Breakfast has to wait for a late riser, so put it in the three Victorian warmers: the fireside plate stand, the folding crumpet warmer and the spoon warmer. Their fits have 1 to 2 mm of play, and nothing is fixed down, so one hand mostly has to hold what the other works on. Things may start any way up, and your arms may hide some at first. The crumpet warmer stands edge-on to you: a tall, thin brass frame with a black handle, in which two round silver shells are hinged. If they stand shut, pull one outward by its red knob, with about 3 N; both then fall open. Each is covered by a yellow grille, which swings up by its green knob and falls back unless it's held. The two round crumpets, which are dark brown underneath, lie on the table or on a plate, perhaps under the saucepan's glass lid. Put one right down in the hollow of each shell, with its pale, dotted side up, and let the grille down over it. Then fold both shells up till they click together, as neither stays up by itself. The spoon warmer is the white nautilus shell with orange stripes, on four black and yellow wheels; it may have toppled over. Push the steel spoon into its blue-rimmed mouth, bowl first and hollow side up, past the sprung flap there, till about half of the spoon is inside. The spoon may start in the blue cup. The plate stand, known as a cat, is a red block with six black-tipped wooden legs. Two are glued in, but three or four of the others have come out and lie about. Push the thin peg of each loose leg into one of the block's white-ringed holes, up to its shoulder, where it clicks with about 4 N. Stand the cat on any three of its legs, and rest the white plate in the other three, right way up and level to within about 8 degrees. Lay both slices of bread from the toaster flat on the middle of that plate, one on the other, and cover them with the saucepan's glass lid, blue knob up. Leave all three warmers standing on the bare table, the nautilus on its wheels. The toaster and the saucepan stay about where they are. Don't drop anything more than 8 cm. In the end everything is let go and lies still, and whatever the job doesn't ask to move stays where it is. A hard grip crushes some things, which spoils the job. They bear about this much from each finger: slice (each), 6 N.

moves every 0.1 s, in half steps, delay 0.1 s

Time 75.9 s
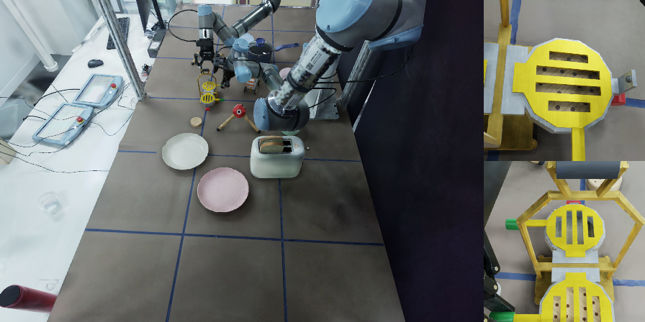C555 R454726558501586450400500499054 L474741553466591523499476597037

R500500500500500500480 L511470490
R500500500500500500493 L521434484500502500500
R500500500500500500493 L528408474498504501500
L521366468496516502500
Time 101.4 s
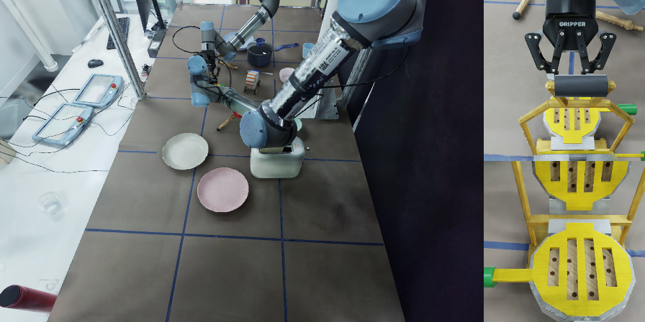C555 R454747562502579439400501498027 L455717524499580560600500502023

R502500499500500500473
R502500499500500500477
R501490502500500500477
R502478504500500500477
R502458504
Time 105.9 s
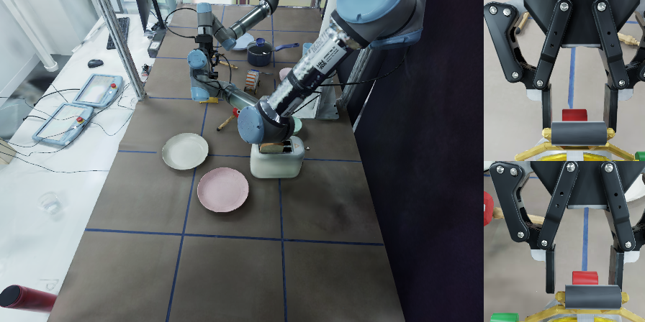C555 R456713542502579438400500497050 L455713530499579562600500502051

R519444588502516499500 L518450434500504500500
R545444598502532499500 L541452437500508500500
R593460600502556499500 L590476470500514500500
R632474600502576499500 L631502501500522500500
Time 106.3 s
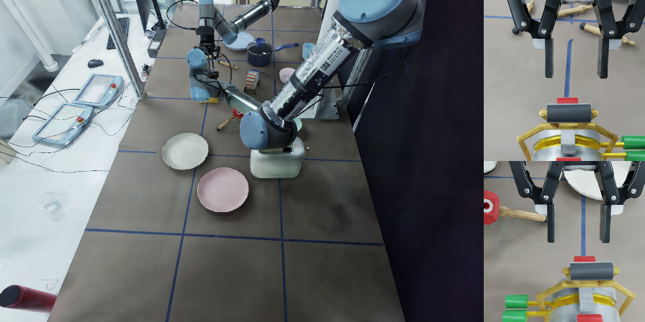C555 R458706552497579439400500505050 L458707523500578562600500500051

R668490596502588499500 L664524530500526500500
R690498595502594499500 L688540550500530500500
R698506595502594499500 L699546558500532500500
R702510598502592499500 L703548562500534500500
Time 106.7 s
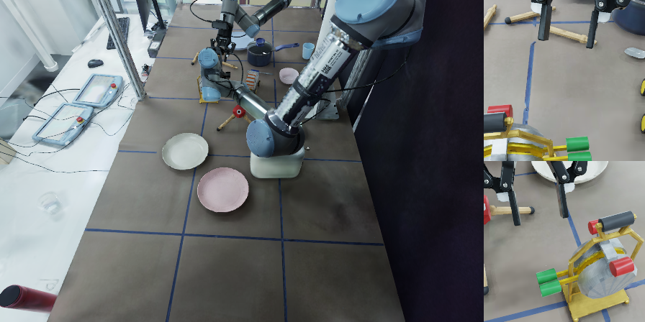C555 R479706563476579444408501540050 L478710527507578562599500489051

R702518598502590499500 L693546560500532500500
R702526598502588499500 L683544557500530500500
R701536596502588499500 L649536546500524500500
R698544595502586499500 L620530535500520500500
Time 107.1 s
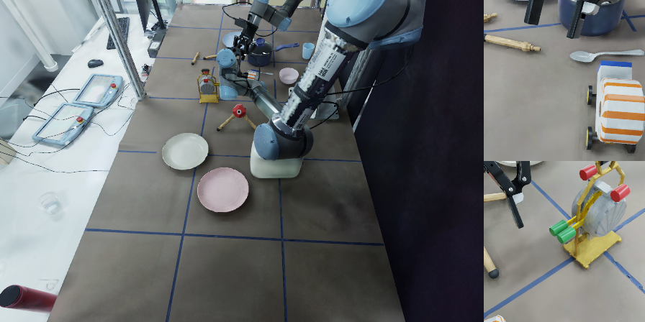C555 R503710573458580458430501571050 L500715535515578561597500476051

R695556593502586499500 L580520520500514500500
R692566592502586499500 L549514510500508500500
R686582588503586501500 L526508503
R681594586503584501500 L513506500
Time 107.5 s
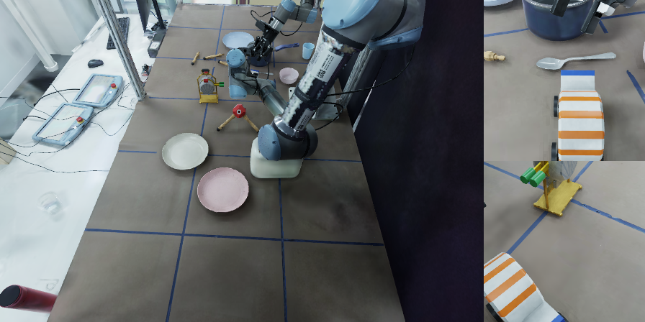C555 R527718584447581476460501592050 L509717538518578560596500471051

R663602577503580501500 L505504497
R649606570501574502500 L503504497
R616594556501560502500 L501504497
R591580544501548502500
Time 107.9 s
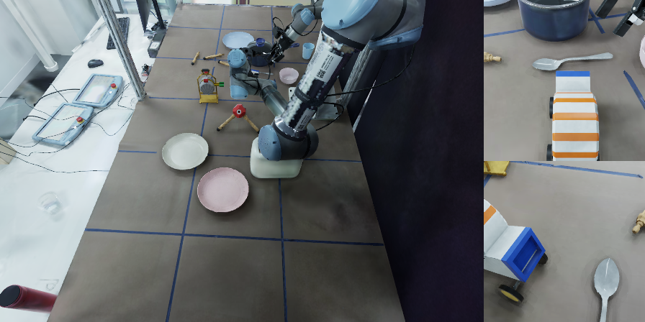C555 R547730593443582496493500600050 L510717538519578560596500471051

R558556530501532502500
R533534520501520502500
R517518512501510502500
R508510507
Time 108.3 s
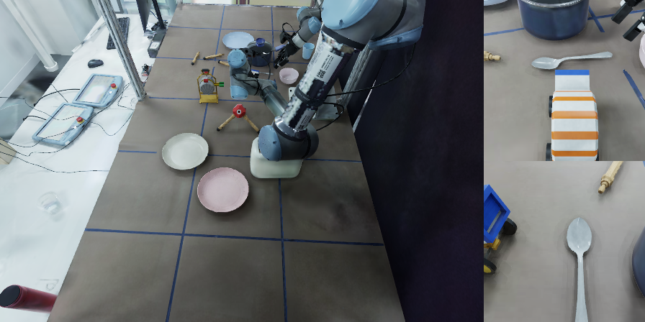C555 R554736596442582503506500600050 L510718538519578560596500471051

R503506505
R500504504
R499502503
hold
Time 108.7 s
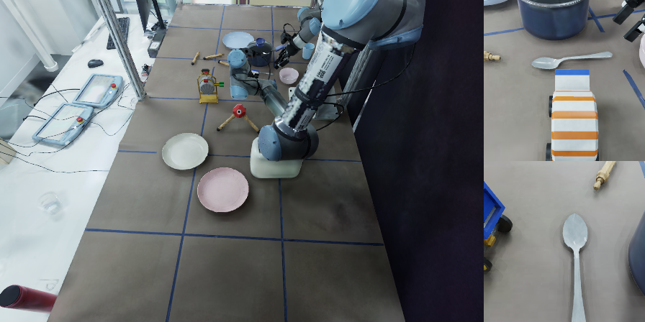C555 R554737596442581504507500600050 L510718538519578560596500471051

hold
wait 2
R485508500500500500485 L505502515500500500522
R470518503500498500485 L509506529500500500522
R446534503500498500485 L518514558500500500522
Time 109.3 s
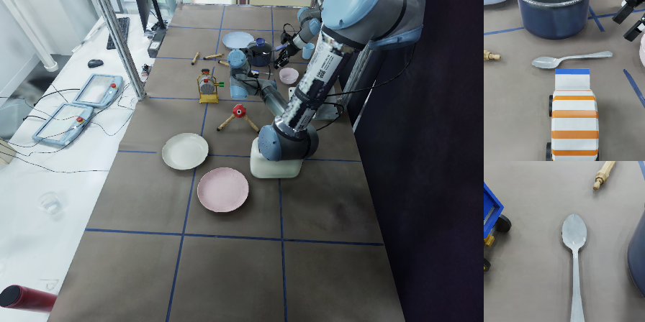C555 R553738597442581504506500600050 L510718538518578560596500471051

R425550504 L525524583500500500522
R425554504 L529532592500500500511
R429554504 L531538596
R444544504 L529542586
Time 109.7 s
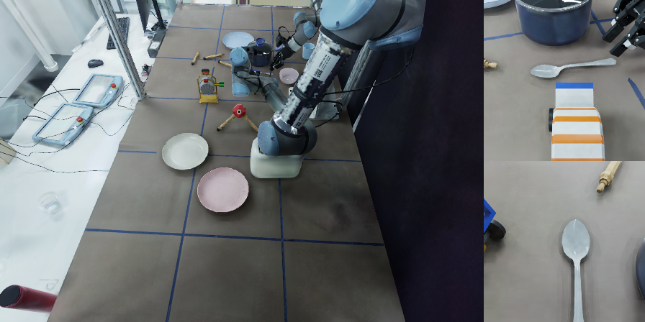C555 R545743597442581503506500600035 L513721547518578559596500471073

R459538501 L526544574
R470530501 L521544561
R476526500 L516544550
R480522500 L514540540
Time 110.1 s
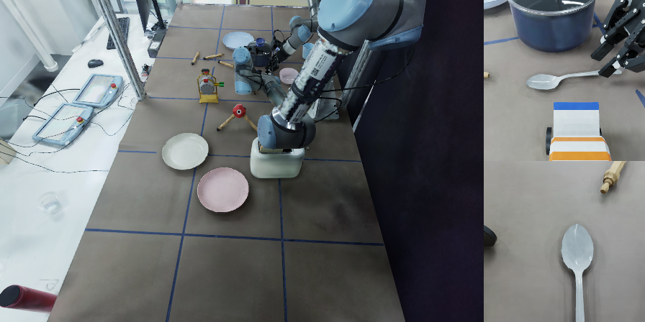C555 R541748597442581503505500600035 L515726556518578559596500471073

R483520501 L511536534
R487516501 L509526524
R491510500 L508516516
R496506500 L504508509
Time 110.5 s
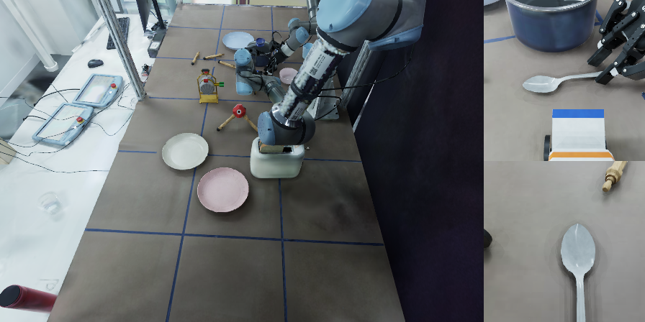C555 R539750598442581503505500600035 L516730559518578559596500471073

R497502499 L504504505
L503502503
L503500503
hold
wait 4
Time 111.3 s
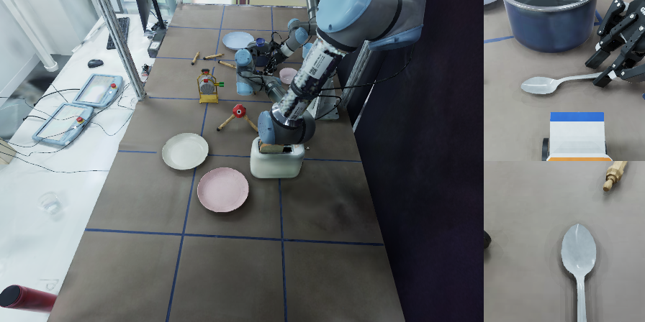C555 R539750597442581503506500600035 L517731560518578560596500471073

R500500500500500500465 L500500500500500500460
R500500500500500500465 L499500498500500500460
R500500500500500500465 L500500500500500500460
hold
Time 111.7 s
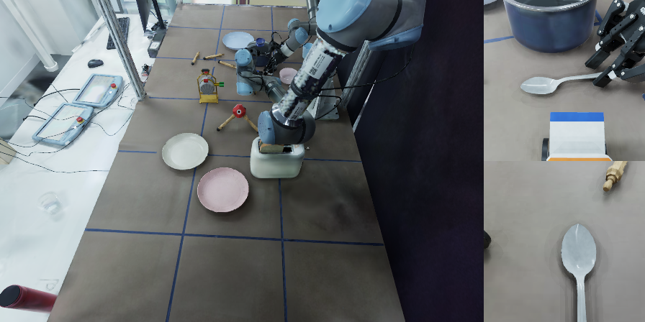C555 R539750597442581503506500600022 L517731560518578560596500471061

R500500500500500500478 L500500500500500500460
R500500500500500500490 L500500500500500500460
R500496500500500500490 L500500500500500500460
R500492500500500500490 L500500500500500500460
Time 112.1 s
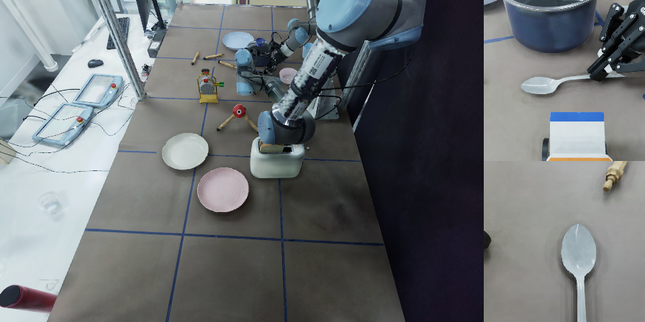C555 R539750597442581503506500600010 L517731560518578560596500471048

R500474500
R500454500
R499420503501492497490
R498392505500486496490
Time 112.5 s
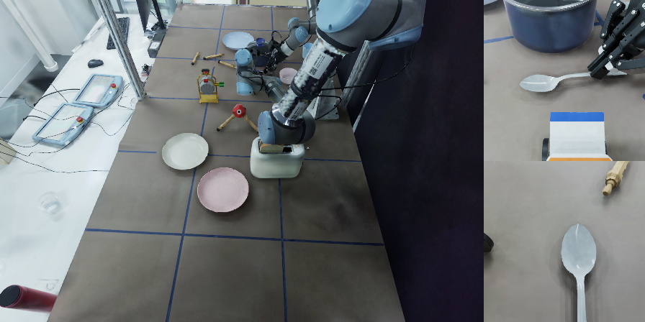C555 R538747597442581503505500600010 L517731560518578560596500471048

R495370513500460487490
R492356521501436478490
R487362530504414471490
R488370536507398468490
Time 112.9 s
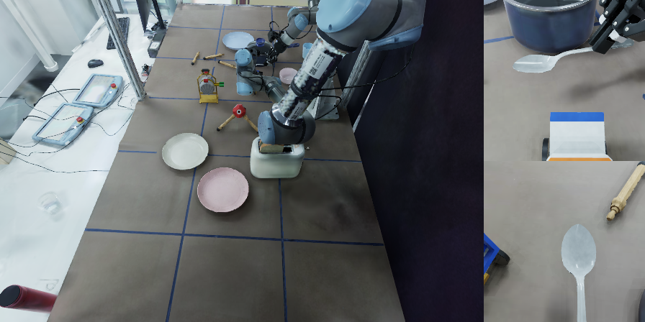C555 R538732599448585494488499599010 L517731560518578560596500471048

R486390542511388466490
R487408543515382466490
R486430546519380469490
R486446546521380470490
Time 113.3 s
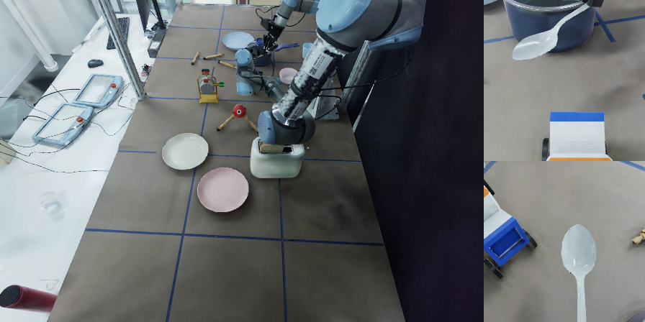C555 R536720604468592480445499583010 L517731560518578560596500471048

R488464545526380475490
R488476545529382478490
R484496514525406482490
R479510483518430487490
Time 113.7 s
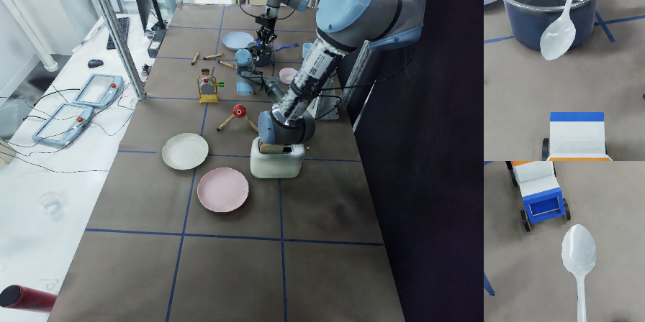C555 R534716610488597480412499547010 L517731560518578560596500471048

R477518460512456492490
R478522448506476495490
R485518458504488498490
R489512472502494499490
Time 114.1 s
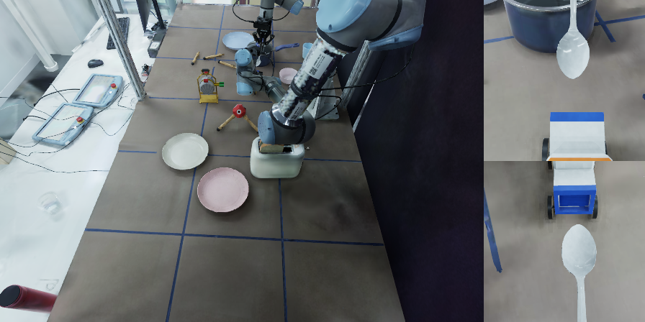C555 R531718605495598483405500530010 L517731560518578560596500471048

R495508485
R498506492
R500504496
hold
